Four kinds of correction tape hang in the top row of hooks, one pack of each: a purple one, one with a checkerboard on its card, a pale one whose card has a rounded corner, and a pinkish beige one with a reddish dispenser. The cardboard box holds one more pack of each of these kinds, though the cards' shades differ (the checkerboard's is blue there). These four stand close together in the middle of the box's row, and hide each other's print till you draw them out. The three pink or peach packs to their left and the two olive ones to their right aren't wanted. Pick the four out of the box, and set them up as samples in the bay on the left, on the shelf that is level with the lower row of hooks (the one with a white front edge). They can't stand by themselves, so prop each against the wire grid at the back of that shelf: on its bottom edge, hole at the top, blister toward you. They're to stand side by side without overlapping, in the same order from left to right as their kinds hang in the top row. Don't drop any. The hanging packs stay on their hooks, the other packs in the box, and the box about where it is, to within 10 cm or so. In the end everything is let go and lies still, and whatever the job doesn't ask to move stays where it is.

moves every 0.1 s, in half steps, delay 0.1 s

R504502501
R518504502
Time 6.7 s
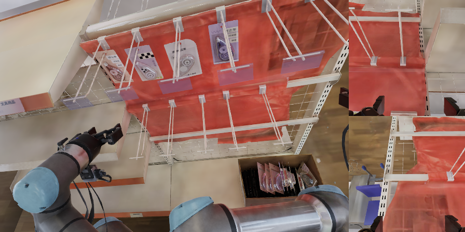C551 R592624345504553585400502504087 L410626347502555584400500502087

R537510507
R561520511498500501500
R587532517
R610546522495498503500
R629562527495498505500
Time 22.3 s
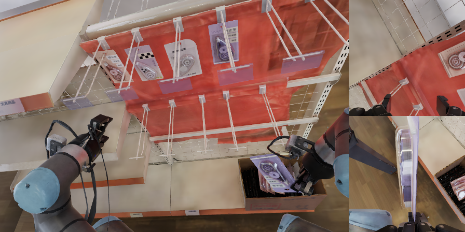C551 R544671298469594487557529577002 L410626347502555584551427546070

R427426489473562508498
R432430494473562508498
R438434502473562508498
R443438507473562510498
R448442512475562510498
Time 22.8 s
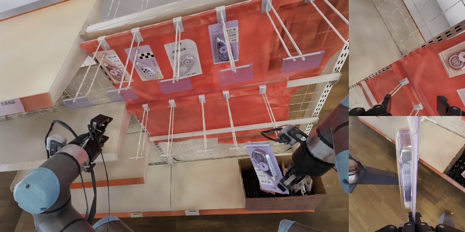C551 R535661296462591486575539554002 L410626347502555584551427546070

R451446517475560510498
R452448519475560510498
R454450522475560510498
R465462518481546510498
R476474513488532507498
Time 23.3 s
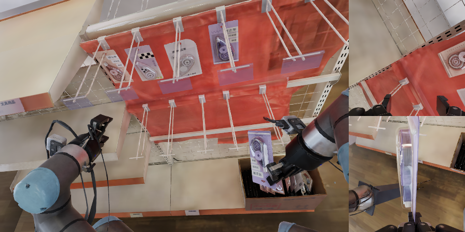C551 R527653299453587488585548522002 L410626347502555584551427546070

R486484507493518504498
R493492504496510501498
R498496501
hold
hold
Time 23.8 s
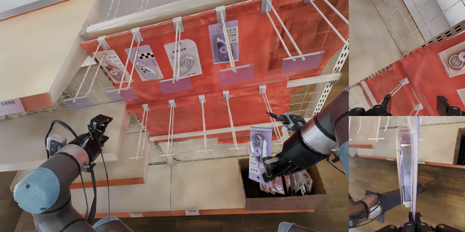C551 R525651300450586490585551510002 L410626347502555584551427546070

hold
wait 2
L532504504502512500500
L612514504506544501500
L713524494512584503500
L795530464519618505500
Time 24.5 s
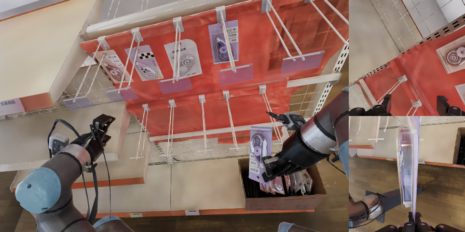C551 R525651300450586490586551510002 L417627347510554584555427540070

L754524462518602502500
L755520432522606503500
L704514428520588501500
L646508440515564499500
L592504458511542498500
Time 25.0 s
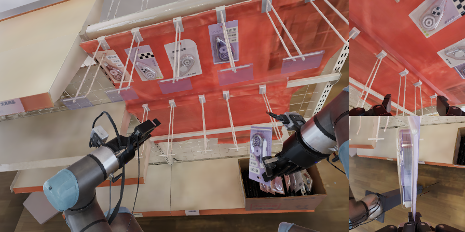C551 R525651300450586490586551510002 L453631341549548573568426503070

L549500475506524499500
L524500487504512499500
L510500494
L505502497
hold
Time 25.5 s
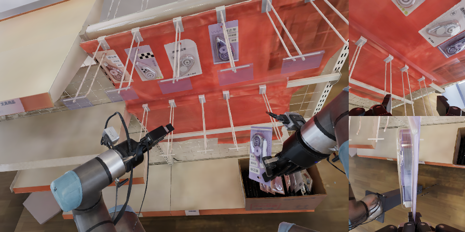C551 R525651300450586490586551510002 L461631337559545568567426491070

hold
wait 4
L515498499500504500500
L559500496502516500500
L621504486504534501500
L686508471508554502500
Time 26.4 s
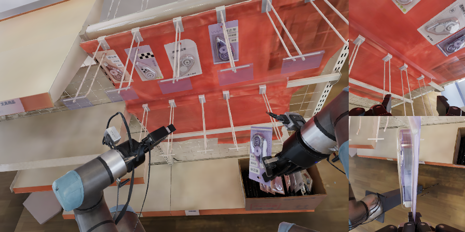C551 R525651300450586490586551510002 L464632337560544566567426489070

L736518450512570503500
L762526427516580502500
L707524436512564501500
L697528424515564499500
L669530423513556499500
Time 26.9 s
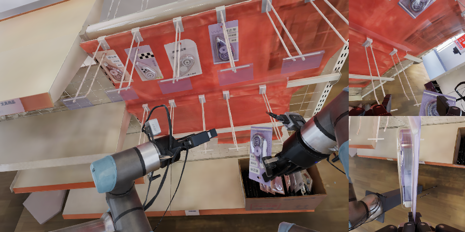C551 R525651300450586490586551510002 L495634330578542546560428464070

L638526432511548498500
L597520449509534498500
L559512467505522497500
L531504481502512499500
L515502489502506499500
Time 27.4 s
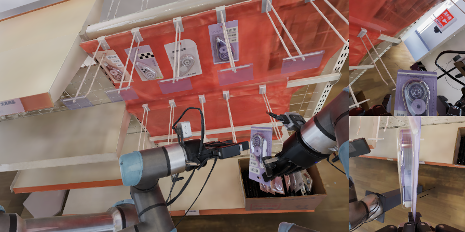C551 R525651300450586490586551510002 L514638322587540529549430448070

L507500496
L505500497
hold
hold
hold
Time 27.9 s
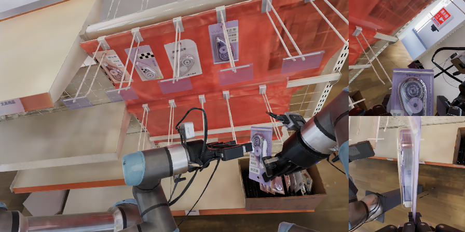C551 R525651300450586490586551510002 L516638321588539528548430447070

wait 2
L507502506
L514504510502500500500
L520504513
L520502513504500499500
L521502513
L521504513
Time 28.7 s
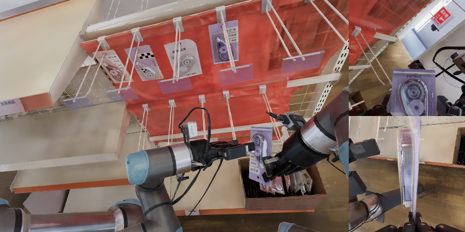C551 R525651300450586490586551510002 L518639322588539528548431446070

L521504513503500497500
L520504511
L516502510
L515504508
L515504506
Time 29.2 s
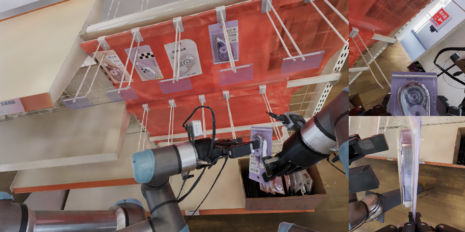C551 R525651300450586490586551510002 L521640323588538529547431445070

L513504505
L513504505
L512502503
L512502503502500500500
L510500502
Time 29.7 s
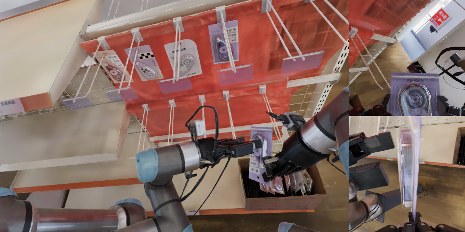C551 R525651300450586490586551510002 L522641324588538529547431445070

L508500502
L508500502
L508502502
L508502502
L508502502
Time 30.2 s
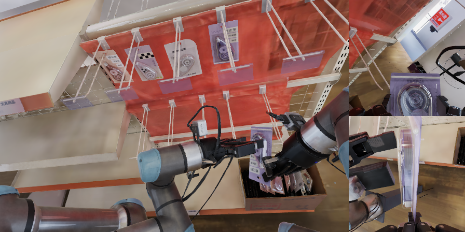C551 R525651300450586490586551510002 L524641324588538529548432444070

L508502500
L508500500
L508500500
L508500502
L508500502
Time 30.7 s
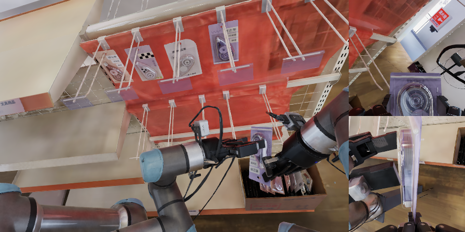C551 R525651300450586490586551510002 L525642324588538529548432444070

L506500501500500498460
L504498501500500498460
L504498501500500498460
hold
L502498500500500500470
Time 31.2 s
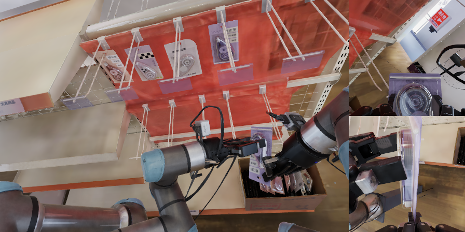C551 R525651300450586490586551510002 L525642325588537529547432444053

L500498500500500500476
L500498500500500500476
L500498500500500500476
R498498500500500500524
R500498500500500500524
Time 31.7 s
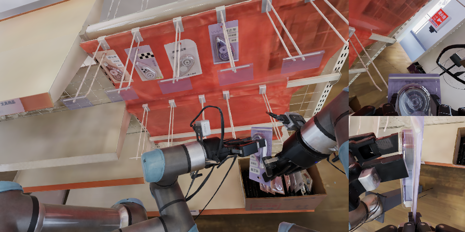C551 R525651300450586490586551510002 L526642325588537529547432444050

R500496498500500500524
R503494497500500500524
R519472474500500500519
R536450451
R534454453
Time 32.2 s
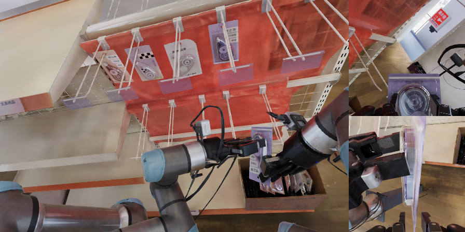C551 R526649298450586490585551510026 L526642325588537529547432444050

R526464461
R514478475
R507490487
R503496495
hold
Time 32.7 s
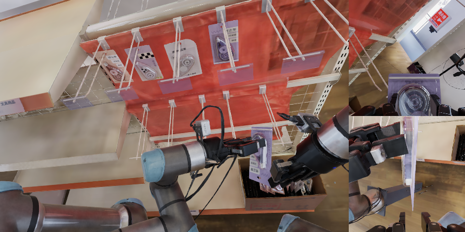C551 R529645294450586490585551510026 L526642325588537529547432444050

hold
hold
hold
L495502505498498500490
L484502517492492498490
L464504537484484496490
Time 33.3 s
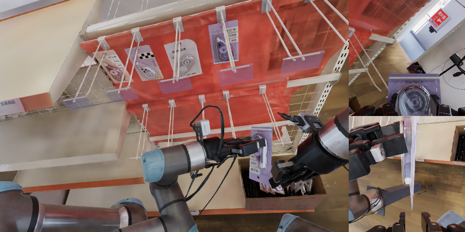C551 R529644294450586490586550510026 L525642325588537529547432444050

L438506561473474492490
L410510583464462489490
L380512605452452484490
L350514618444442478490
L322514626437432472490
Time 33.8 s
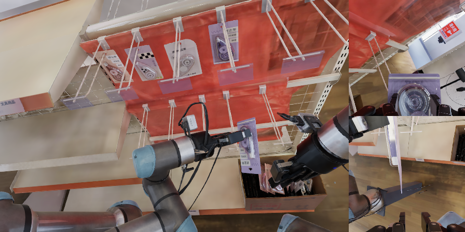C551 R529645294450586490586551510026 L516642334585538537551422462050

L295516628430424465490
L271516622426418458490
L318512590442434466490
L302512580442432459490
L286512568441426453490
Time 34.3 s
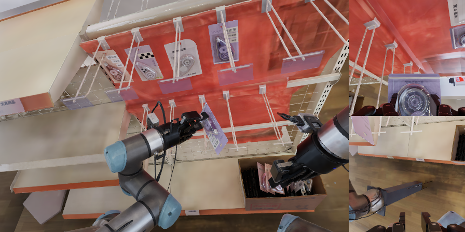C551 R529645294450586490586551510026 L487644353575539554541409509050

L257512561437418444490
L235512550433410437490
L291510532449428449490
L287510515450426445490
L284510500453424439490
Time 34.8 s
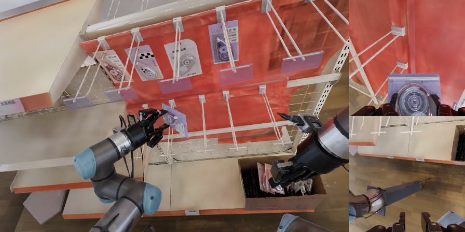C551 R529645294450586490586551510026 L453646361560540569504412547050

L271510484452420433490
L264508470454416427490
L272506456459416424490
L289506445464420426490
L311504438469426431490
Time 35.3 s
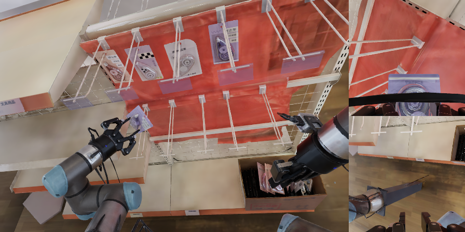C551 R529645294450586490586551510026 L420646359543540581454433558050

L336504438476434437490
L364504441480444446490
L393504450486456456490
L423504461491468467490
L451502474494480480490
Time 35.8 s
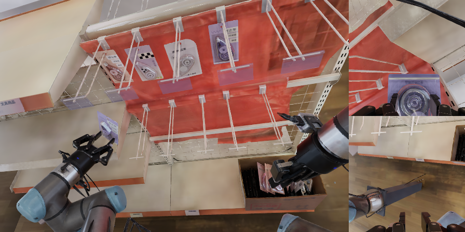C551 R529645294450586490586551510026 L396647351527539588420459543050

L473502483496488489490
L486502490498494493490
L493504494
L497504497
L499504498
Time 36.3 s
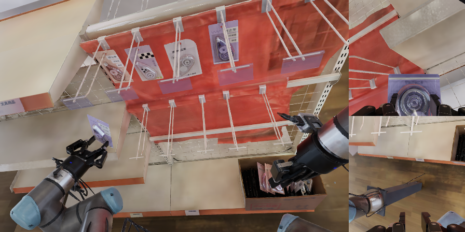C551 R529645294450586490586551510026 L391647349524539589414465539050

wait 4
L492500515499496498490
L475500552494488492490
L450502605488476483490
L429508666482464473490
L415520718480452464490
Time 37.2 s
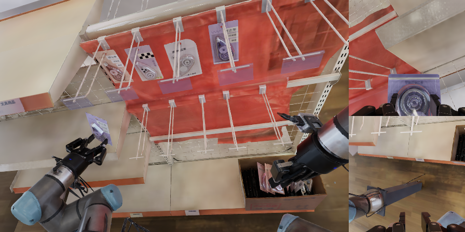C551 R529645294450586490586551510026 L388647353521541589411470535050

L411536750479444458490
L433534702483454467490
L442544700487454468490
L455548680490460473490
L466542650493466478490
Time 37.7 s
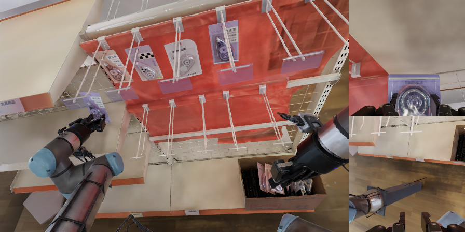C551 R529645294450586490586551510026 L377652385507547588401490514050

L478532608495476485490
L488520567498486489490
L495510538499492496490
L497504520
L500502510
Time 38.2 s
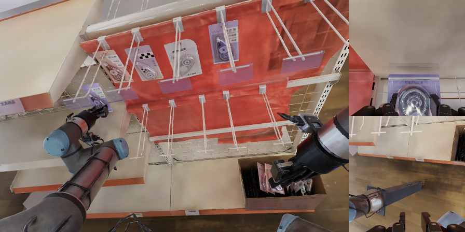C551 R529645294450586490586551510026 L373656400501549587400498502050

L501500506
hold
hold
hold
hold
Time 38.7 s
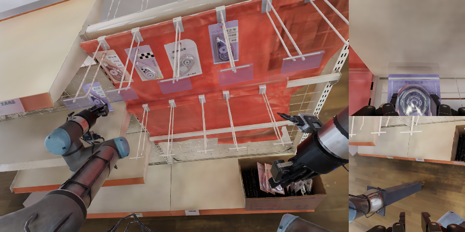C551 R529645294450586490586551510026 L373656401500549587400498501050

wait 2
R505504505502498500500
R517514523503496503500
R537532550505490503500
R561558580509484504500
R585586607514478503500
R609616627518472504500
R627646638521466505500
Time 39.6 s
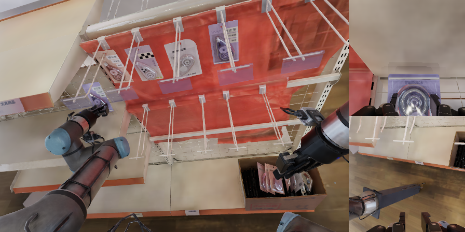C551 R536651302449586490584552517026 L373656401500549587400498501050

R643676639525462508500
R613644605521470507500
R617666594523468508500
R619686580525464508500
R627714572527460508500
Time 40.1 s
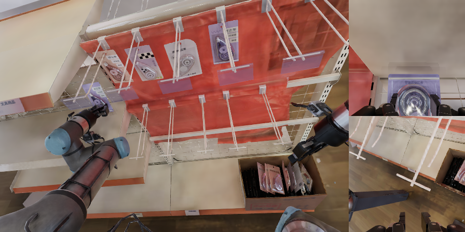C551 R554673321448585491577551537026 L373657401500549587400498501050

R599676550521468505500
R596688535523466506500
R587696517525464506500
R582712501529460509500
R574718485531458509500
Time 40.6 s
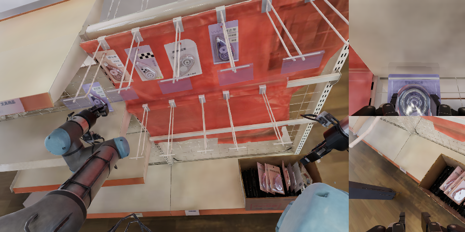C551 R572705329447584492565547559026 L373656401500549587400498501050

R558710471531458509500
R540692460529462509500
R525666455527466508500
R513638454523470508500
R505608460519476505500
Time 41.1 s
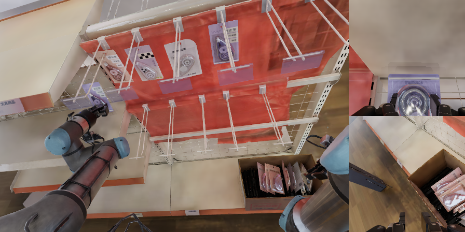C551 R579732325444583493551541576026 L373656401500549587400498501050

R501576469514482503500
R501548480510488502500
R499526487506494501500
R499514494
R501506496
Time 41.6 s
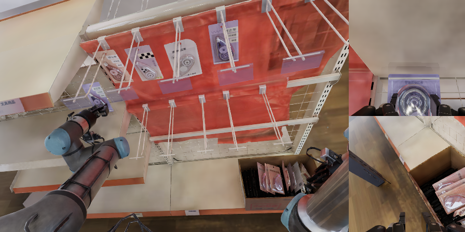C551 R579743321443582494543536583026 L373656401500549587400498501050

hold
hold
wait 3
R501502502500498498500
R506508510505494497500
R514518518510488494500
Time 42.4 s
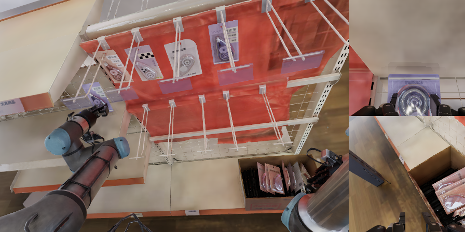C551 R579744320443582494543535583026 L373656401500549587400498501050

R526532531516478492500
R536544546524470487500
R546558558531460483500
R551572572536452480500
R556584583541444475500
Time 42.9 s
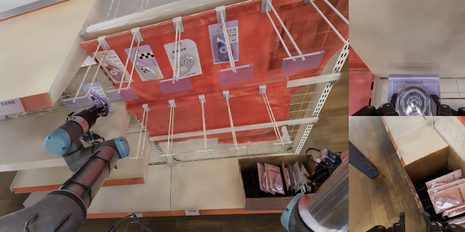C551 R583749325448585496534525591026 L373656401500549587400498501050

R558594594546436472500
R555602604551430469500
R552610611553422467500
R544616616554418464500
R536620618554414462500
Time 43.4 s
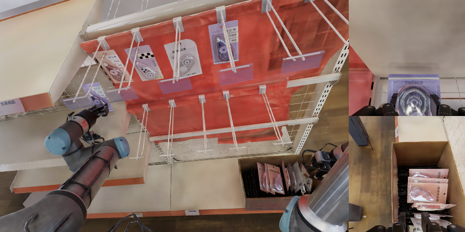C551 R592764339462592502503499600026 L373656401500549587400498501050

R525622617555410460500
R516624615553408457500
R503622610554406455500
R492618603552408455500
R480612594550408454500
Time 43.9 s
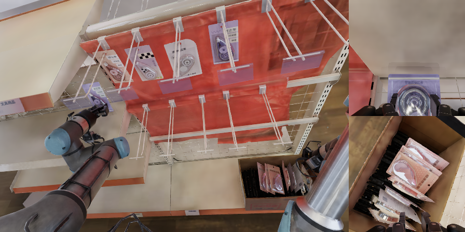C551 R596784358479596517451475583026 L373656401500549587400498501050

R468606583548412454500
R458598570544414453500
R453590557542420453500
R448580545539424456500
R446570534537432457500
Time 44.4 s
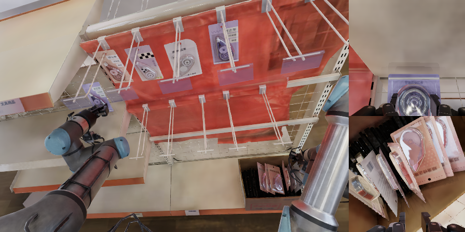C551 R591798368490594532417474550026 L373656401500549587400498501050

R447560524532438460500
R449550517527446465500
R454540510523454471500
R462530505518464476500
R472522504514474483500
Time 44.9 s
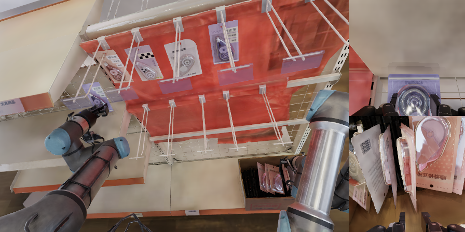C551 R584806372496589545403487518026 L373656401500549587400498501050

R481514502509484488500
R489508502506490493500
R494504501503496497500
R498502501
hold
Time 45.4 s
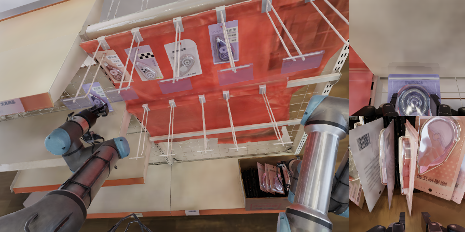C551 R581809372498587549401492509026 L373656401500549587400498501050

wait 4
R498506501 L501504506
R495514503499500496500 L501508513
R495522505 L500510518
R492526506499502494500 L501514523
R492528508501502494500 L502516527
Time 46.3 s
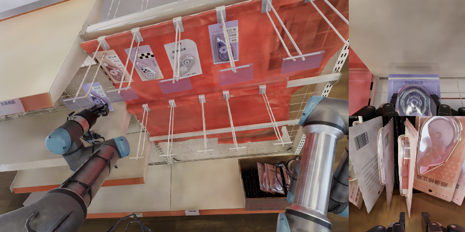C551 R581810373499587549401493509026 L373657402500549587400498501050

R494530509502502492500 L502516527
R496530509500504492500 L502518525
R498530510500504492500 L501516521
R500530510500506492500 L502518519
R502530511500506490500 L501518515
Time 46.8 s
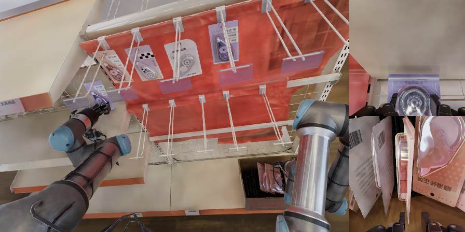C551 R580814374503587549401497510026 L373659405500549587400498501050

R504530511498506489500 L502514511
R504530511498506489500 L500510508
R505530512498504491500 L501506504500500498520
R504532509498504491500 L501504502500500498520
R506524508499504494474 L502502500500500498520
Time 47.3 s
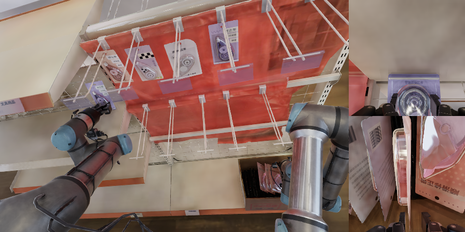C551 R580819376509587548401503513026 L373661407500549587400498501050

R507518504499502496474 L500502500500500500520
R508510502500502498474 L499496494500500500516
R508504500 L499492487
R506502499500500500481 L500486482
R504500499500500500495 L499482477
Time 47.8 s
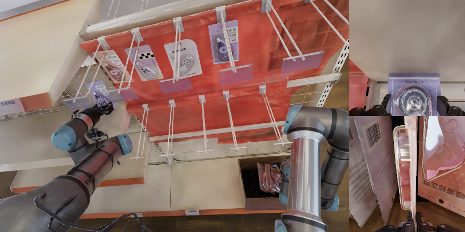C551 R581821377511587548401505514004 L373661406500549587400498501070

L498480481
R500494498500500502500 L499480479
R500488498501500504500 L499478479
R499482498501500506498 L499476477
R499476498502500509498 L500474475
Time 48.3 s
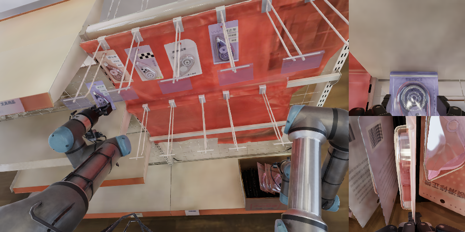C551 R582821376511587548401504514002 L373658404500549587400499501070

R499472498502500509498 L498474473
R499472498502500509498 L498474473
R498476500502500507498 L499478479
R498480500501500506497 L499484485
R500484500 L498488489
